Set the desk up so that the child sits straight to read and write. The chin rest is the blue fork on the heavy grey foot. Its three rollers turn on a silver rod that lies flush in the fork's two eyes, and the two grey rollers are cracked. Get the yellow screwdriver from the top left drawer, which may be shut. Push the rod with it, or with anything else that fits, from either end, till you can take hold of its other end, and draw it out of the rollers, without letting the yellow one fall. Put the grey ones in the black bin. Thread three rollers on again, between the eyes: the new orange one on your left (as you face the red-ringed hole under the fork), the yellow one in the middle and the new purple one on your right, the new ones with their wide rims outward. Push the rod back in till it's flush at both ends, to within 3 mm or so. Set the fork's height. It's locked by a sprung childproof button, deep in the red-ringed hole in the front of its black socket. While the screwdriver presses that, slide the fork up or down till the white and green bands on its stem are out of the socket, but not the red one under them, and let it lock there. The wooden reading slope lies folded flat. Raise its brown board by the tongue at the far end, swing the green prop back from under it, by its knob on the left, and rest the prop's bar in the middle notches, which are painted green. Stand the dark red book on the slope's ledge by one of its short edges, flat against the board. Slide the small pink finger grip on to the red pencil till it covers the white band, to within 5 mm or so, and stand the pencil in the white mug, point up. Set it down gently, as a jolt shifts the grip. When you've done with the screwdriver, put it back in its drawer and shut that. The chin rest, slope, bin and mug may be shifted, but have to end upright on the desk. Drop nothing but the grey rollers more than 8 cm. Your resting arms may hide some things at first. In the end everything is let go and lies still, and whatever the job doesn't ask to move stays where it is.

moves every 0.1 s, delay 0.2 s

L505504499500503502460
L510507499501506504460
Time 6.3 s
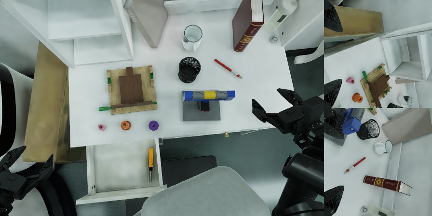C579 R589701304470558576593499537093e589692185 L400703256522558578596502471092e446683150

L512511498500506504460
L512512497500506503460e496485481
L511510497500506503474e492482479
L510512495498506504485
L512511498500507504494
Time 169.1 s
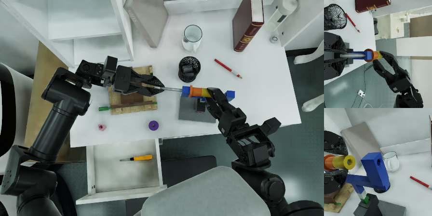C579 R539698302461548579495584446030e603685176 L503698305594534490489500401009e414670230

R500500500500499500524
R500500500500499500524
R500500501500500500521
R502500501500501500509
hold
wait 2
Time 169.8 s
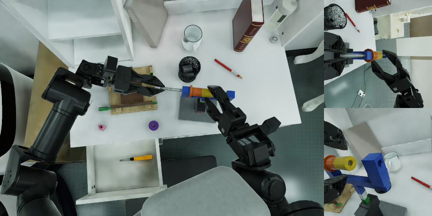C579 R539697303460547578495584447052e604684176 L503698305594534490489500401009e414670230

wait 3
R506494489
R511487478
R507493477504495495500
R501502480508492490500
R496511486508491488500e517481489
R492515491508490488500
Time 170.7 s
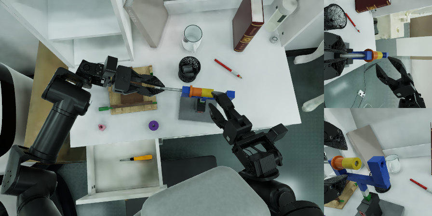C579 R541694295459545579501587451052e609678170 L503698305594534490489500401009e414670230

R493517495509490487500
R492517495509490487500
R489517493509490488500
R489517493509490488500
R489518492509490488500
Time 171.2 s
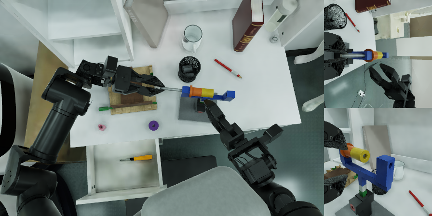C579 R537700292454540580528591470052e617671169 L503698305594534490489500401009e414670230

R488517492509489488500
R487518492509489488500
R488517493509490488500e500502504
R487518492509490488500e499503503
R488517493510490488500
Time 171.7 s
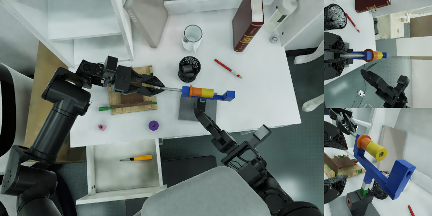C579 R531708288448536577551586494052e621670172 L503698305594534490489500401009e414670230

R486519491509489488500
R486519491509489488500
R486518491509490489500
R485518491509490489500
R484519491509489488500
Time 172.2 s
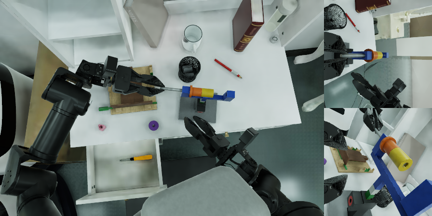C579 R525717283442534574567571520052e621672175 L503698305594534490489500401009e414670230

R485519491510489488500
R485518491510490488500e495507505
R485518491509490488500e495508505
R484516492509490489500
R485516493509490488500
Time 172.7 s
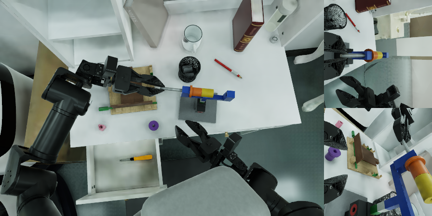C579 R517726278436535568574549546052e620675179 L503698305594534490489500401009e414670230

R484517492509490488500
R484516493510490489500
R485516493509490488500
R485515493509490488500
R484515495510490489500
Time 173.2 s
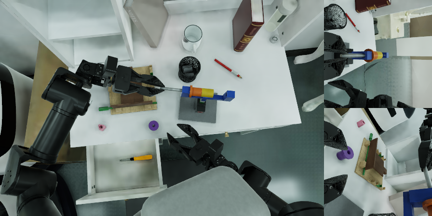C579 R509735274431537563572523566052e618678184 L503698305594534490489500401009e414670230

R485517496508491490500
R489511498505494493500
R492508502502497497500
R493509504
R494509504
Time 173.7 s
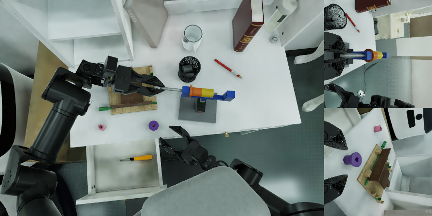C579 R503741272429540558564502577052e616682189 L503698305594534490489500401009e414670230

R495506503501499499500
R497505503
R497505503
R497505503e493504498
R497504502
